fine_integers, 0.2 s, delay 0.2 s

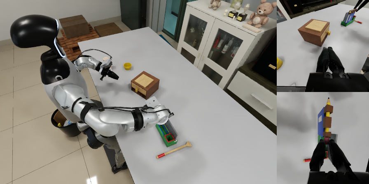R 324 -269 115, 30 35 -89, 95 -5 30, 11. L 257 94 111, 65 -64 -42, -70 -71 0, 0. Camera 63 -555 719, 31 59 -74, 89 -46 0
32410,-26929,11458,-21249,-21429,-7315,1092,25674,9369,11122,21776,-8958,13868,0

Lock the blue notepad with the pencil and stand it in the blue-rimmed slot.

33221,-33014,12645,-22399,-22612,-12391,0,25680,9367,11130,21740,-8964,13888,0
